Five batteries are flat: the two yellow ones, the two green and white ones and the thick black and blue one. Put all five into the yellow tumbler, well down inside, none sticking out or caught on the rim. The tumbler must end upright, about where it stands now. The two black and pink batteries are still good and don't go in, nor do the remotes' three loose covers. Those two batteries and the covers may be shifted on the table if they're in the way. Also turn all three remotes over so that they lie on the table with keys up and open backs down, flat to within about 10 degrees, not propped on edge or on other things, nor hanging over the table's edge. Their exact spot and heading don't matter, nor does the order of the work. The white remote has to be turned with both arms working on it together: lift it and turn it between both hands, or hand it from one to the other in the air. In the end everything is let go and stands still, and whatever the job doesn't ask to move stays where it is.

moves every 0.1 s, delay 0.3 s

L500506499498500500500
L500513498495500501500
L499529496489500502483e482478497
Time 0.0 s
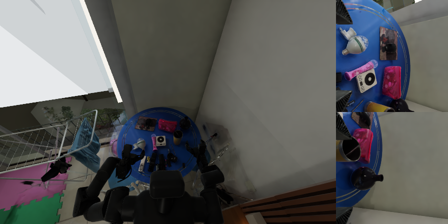C550 R560741384487530595599502513108e575765260 L450737359513557581599500484108e390742268

L499540494485499502483e477470499
L497553491481499504468
L499562490477500504476
L499563491476499503470e488474524
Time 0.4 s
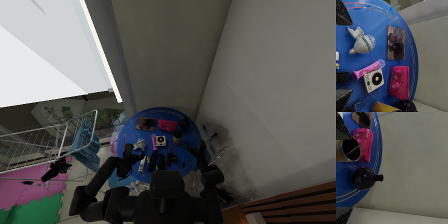C550 R560741384487530595599502513108e575765260 L450744358513565575599499484102e387737269

L499562492477499504480e494482527
L497562492477499505480
L499561493477499504488
L501553495481499502492e514509527
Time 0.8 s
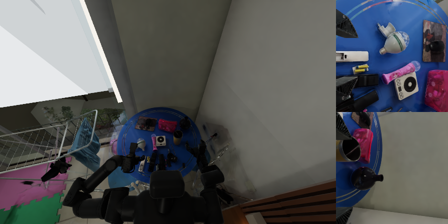C550 R560741384487530595599502513108e575765260 L449769355508586551599499486068e382729275

L500545496483500502500e511503525
L497530498488500503500
L500519500493500502500
L500509500
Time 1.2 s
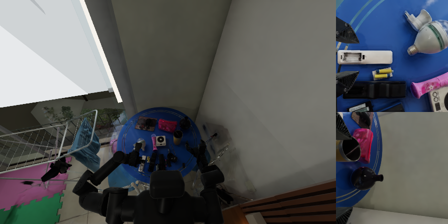C550 R560741384487530595599502513108e575765260 L449793351504597523599499487052e387732286

L500503500e497493503
Le496492502
L498499501
hold
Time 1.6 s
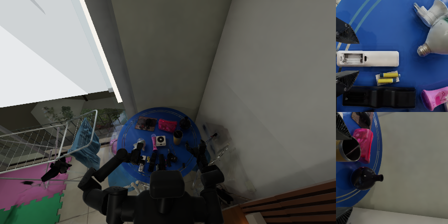C550 R560741384487530595599502513108e575765260 L449800351502599513599500487052e390733290

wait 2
L500506500
L501512500
L502523497
Re514497498 L503531496e500501500
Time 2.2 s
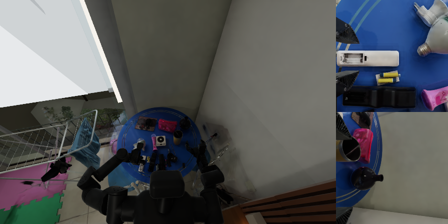C550 R560741384487530595599502513108e575765260 L449800351501599514599500487052e389732291

Re518496498 L502529495e499498501
R505502500 L498522498
L498513500
L500508498
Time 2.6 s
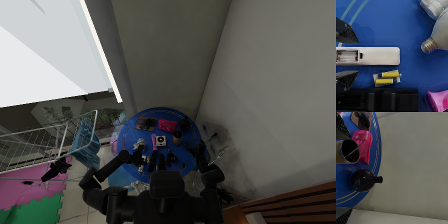C550 R560740384487529595599502513108e577765260 L450809351502599514599500487052e390733291

R499502500499499502500e521494497 L500504498
R498505500498497504500e524492497 L500503498
R500513500495494507494 L500502498
R495516499493491511494 L500502498e496494502
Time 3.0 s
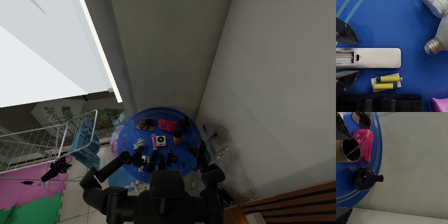C550 R559741383486530594599503514108e579764259 L449813351501599514599501487052e391734291

R495518499492489514489e516494499 L500501498500500499460e496493502
R493518499492488516492e522492499 L499499501500500500460
R495522498491489516489 L500500501500499500460
R490522497490488517492 L501500500500500499462
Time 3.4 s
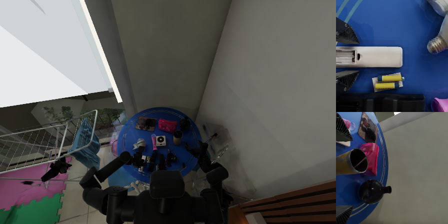C550 R556746383470534589595518525103e585763259 L449814350502599514599500487047e390733292

R488519496490488518489 L500494500500500499462
R487517496491489518492e514494505 L500488500500500499462
R485516495490490518488e513494506 L506476502500499493490
R482518493489489518491 L509467504500498488490
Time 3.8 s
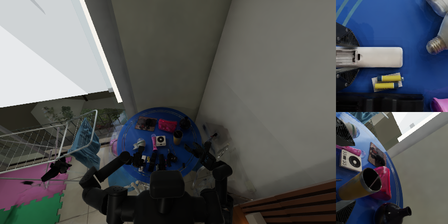C550 R550755381445535576581545538092e590761260 L449814351502599514599500488039e390732291

R479515492489490518487 L516462507501498480490
R477514492488491518491 L524462507500498474490
R474511492487491518488 L527466506499497471490
R473510492486491517491e505496516 L532470507499496468490
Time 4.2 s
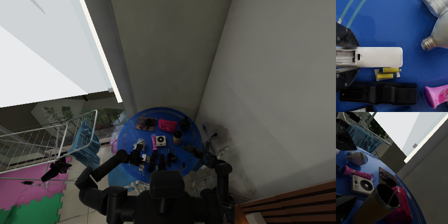C550 R542762377425527560558570542079e593759263 L453804351516598513598485489039e386728290

R471507491486491517491e506495517 L533474507498496468490
R472510491484491515495 L533477507498496468490
R469507492483491514500 L536478507498496468490
R467503494483491513500e500495526 L537479506498497468490
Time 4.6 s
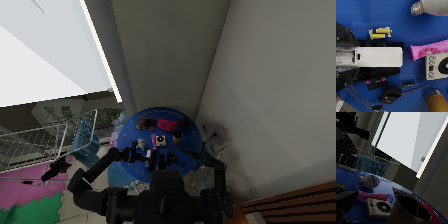C550 R531767373412515545532589533066e592759269 L468789353558580513582443493039e382724286

R469501497485491512500e505492526 L539479507498497467490
R474505499486491508500 L538481507498496467490
R482502501490494505500 L534485506498497471490
R489499503494497504500 L530488506498497476490
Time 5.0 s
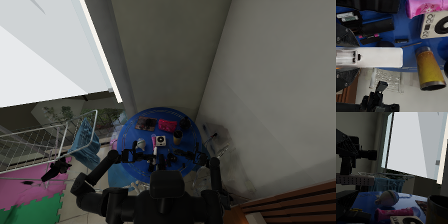C550 R517769368404504529508599513063e590759277 L484778357589544515545411497039e386731283

R497499503497499502500e512492507 L521492505498498484490
R501499503e517490503 L514497502499499490490
R503502501 L506499502500500495490
R502499502 L502501500
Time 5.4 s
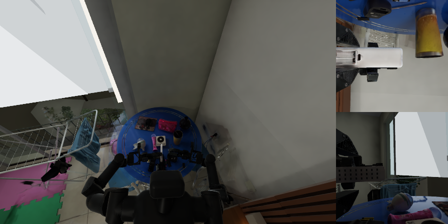C550 R509770368402499521499600501063e589757284 L497770359598507518507400499039e395743283

R503497503
R503498503
R502500503
R502500502
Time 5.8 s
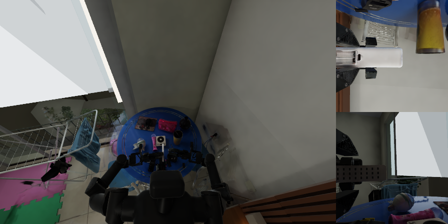C550 R509770367402499520499600500063e593755285 L500770359598500519500400500039e398746284

R501499501
hold
hold
hold
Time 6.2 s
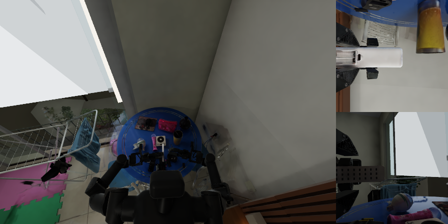C550 R510770368402500521500600500063e593755285 L500770359598500519500400500039e398746284

R495501501
R490501502
R479500503
R472499505
R473497504e492502505
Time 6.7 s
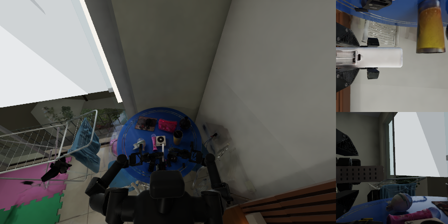C550 R509770369402500521500600500063e592755286 L500770359598500519500400500039e398746284

R479498504e495500505
R487499502
R492499501
R497500501500500500460
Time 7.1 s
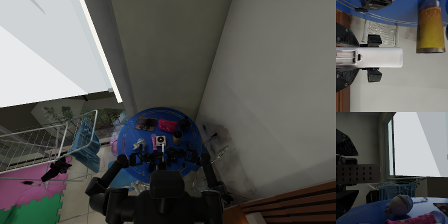C550 R499770371402500521500600500063e588756287 L500770359598500519500400500039e398746284

R498500500500500500460
R499500500500500500460
R499500500500500499461
R499500500500500499461
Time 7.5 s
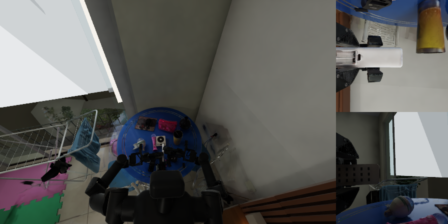C550 R497770371402499521500600500046e587756288 L500770359598500519500400500039e398745284

R500501500500500500461
L500499500500500500522
L500499500500500500522
L500499499500500500519
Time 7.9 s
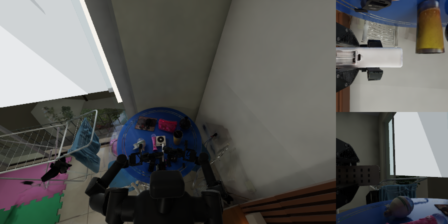C550 R496770371402500521500600500039e587756288 L499770360598500519500400500039e398745284

L500500500500500500509
R506500499500500498490 L493501499500500502500
R511500498501500495490 L487502497500500504500
R523503500502499487490 L479505493500501512500
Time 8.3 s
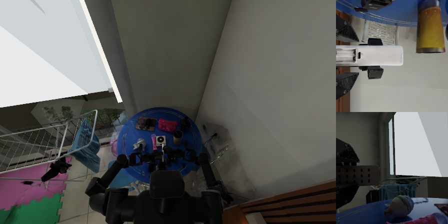C550 R496770371402500521500600500039e588756288 L500770359598500519500400500058e397745284

R533507501503498480490 L474509489501502519500
R539509508506497472490 L471513487502503527500
R539511511507497467490 L473517485502503533500
R537513514507496465490 L477517484503504535500
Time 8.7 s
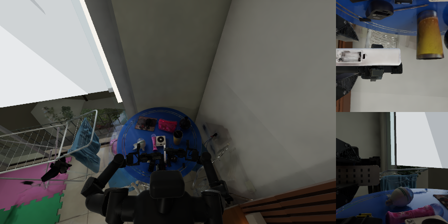C550 R503773370403514520514599501039e592754288 L493772357598513518513401500059e392740283

R535516516506496465490 L480519483503505536500
R533517518506496465490 L483521483502505535496
R531518519506495465490 L484521484502504535500
R528520519506495465490 L486523485502504535500
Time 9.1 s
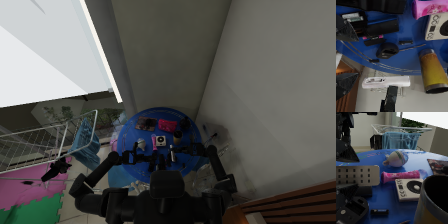C550 R519780374420557518559580509039e601744295 L482781352580558515559420496060e384729282

R527522519506496465490 L490524485502505534500
R520523515505496469490 L494523488502505530500e526524524
R515523513504496472490 L497522491501505527500
R508517508503497481490 L500517494501503519500
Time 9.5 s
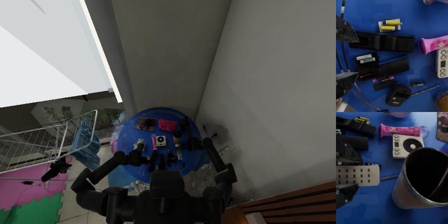C550 R534790382459589521591537518039e600736307 L472792346538592513593463491057e386728287

R502510504502498489490 L502511497501502512500
R503504503501500495490e499494505 L499506499500500506500e503494513
Re502494504 L500501501
R502499502
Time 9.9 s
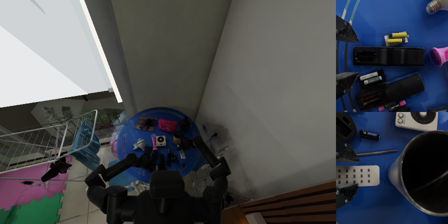C550 R540799386491597524597503524039e593734314 L471800342505599514599497486057e395736295

hold
hold
hold
R500504501 L499507501
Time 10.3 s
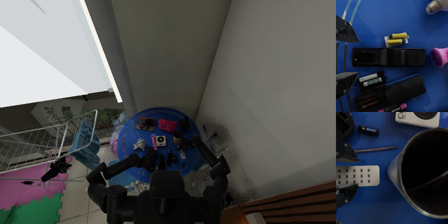C550 R540800386494597525597500524039e593733315 L471800342502599514599500485057e396735298

R500510501 L499512502500501500500
R500521499 L499522501e499496504
R499530497 L500530500500502500500e500497505
R500529496 L497526501
R499523496 L498520499
R499514498 L500512499
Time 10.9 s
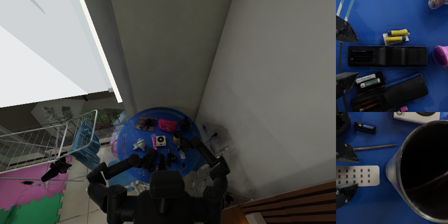C550 R540805388493596526597500524039e593734314 L471807343503599514599499484057e396735299

R499509497 L500508497
R500505498 L501504499e500496505
R500503498 L501502498e499495505
R500502499499500500514
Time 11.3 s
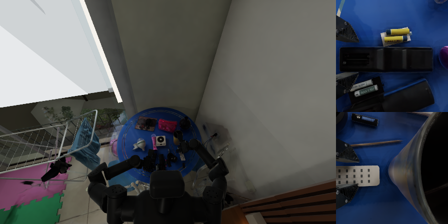C550 R540812387493596526597500524039e591736313 L470813344502599514599500484057e396735299

R500502499499500500513
R499500499500500500510 L501500499500500500460
L501500500500500500460
R500494499 L501500500500501500460e499493506
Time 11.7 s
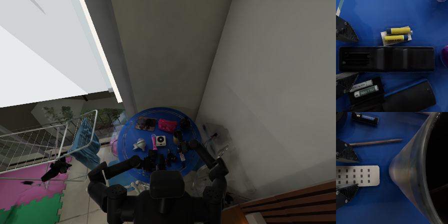C550 R540813387494597525597500524043e591736313 L470814343502599514599500484057e396734300

R501488499 L501500500500501500460e498492507
R499476499499500505500 L499494501500500500460
R497466499499501510500 L500488501500500499460
R496460498499503518506 L503477503500499493490
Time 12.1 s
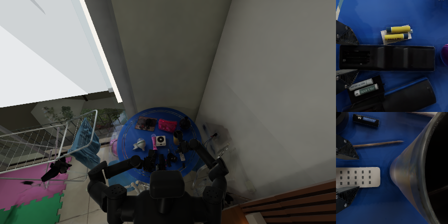C550 R540812386494597525597500524050e592736313 L471814343502599514599500483045e396733301

R492461493498503525506 L505468505500498487490
R491467488496504529508 L507464509500497480490
R487471484495504532506 L512463511499497474490
R485475483495504533508 L513466513499496470490
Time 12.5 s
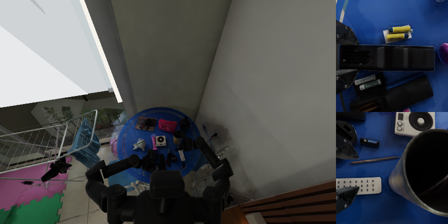C550 R536798384473594522595522522052e598733311 L472808342509599512598493484045e392729300

R484477482495504533506 L516469513499496468490
R482478482494504532507 L515474513498495469490
R481479483494504532500 L517475514498495469490
R477481485494504533500 L518477514497496468490
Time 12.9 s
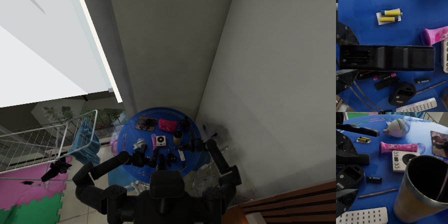C550 R528784378432571519574566515061e606735301 L479793346549587512587453488045e384721293

R475485487494504533500 L519477515497496468490
R475490490495504529500 L521479516498495469490
R477493494495503525500 L524480514498495468490
R483495497496502517500 L522484512497496471490
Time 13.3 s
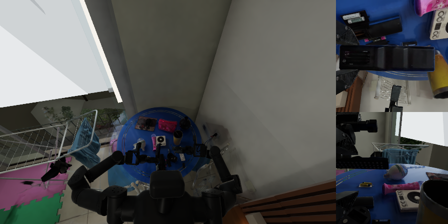C550 R518773372407532518534594507066e606742291 L488781351583554513555417494045e382720288

R489498499498501510500 L519488511497497476490
R496499501499501505500 L513493508499498484490e517524502
L509498505499499490490e513518500
L504498504500499494490
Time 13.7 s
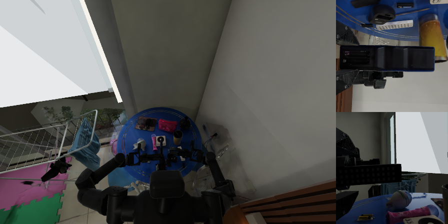C550 R510770369402503520503600501066e599750287 L497771357598513517513401499045e386729289

L501499502
L500499502
L500499502
L500499502
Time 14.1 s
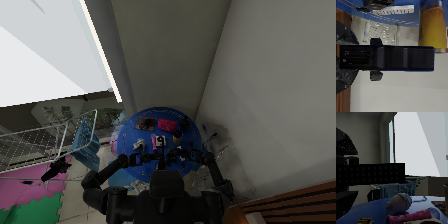C550 R509770369402500521500600500066e598751287 L500770358598500518500400500045e391736289

L500499502
hold
hold
hold
hold
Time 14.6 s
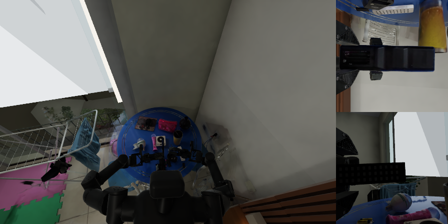C550 R509770370402500521500600500066e598751287 L500770358598500519500400500045e391736290

R495500501
R489500502
R479500503
R471499504
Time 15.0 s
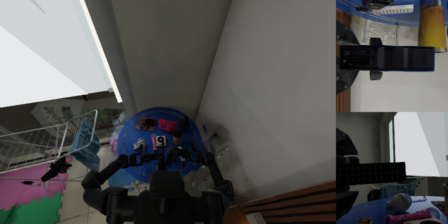C550 R509770370402500521500600500066e598751287 L500770358598500519500400500045e391736290

R473498504
R478497503
R486498502
R491499501
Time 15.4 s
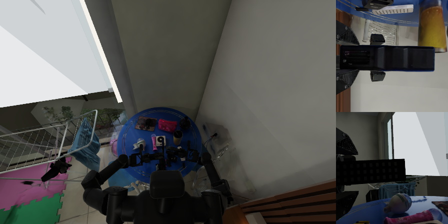C550 R501771371402500522500600499066e594753289 L500770358598500519500400500045e391736290

R496499501501500499460
R498499500501500499460
R499499499501499500460
R500501499500499500460
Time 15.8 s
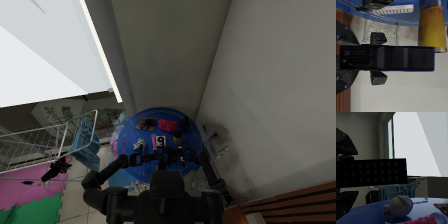C550 R496770372402500521500600500062e590754290 L500770358598500519500400500045e391736290

R500501499500500500460
R500501499500500499460
R500500499 L500499500500500500522
L500499500500500500522
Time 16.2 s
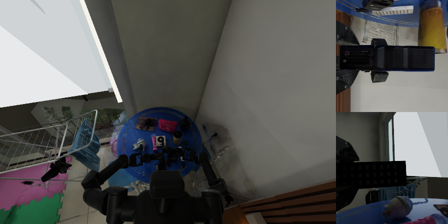C550 R496770372402500521500600500045e590754290 L500771358598500519500400500045e391736290

L500499500500500500520
L500500500500500500509
R504500496500500499490 L494501499499500502500
R509500492500500497490 L489502499499499504500
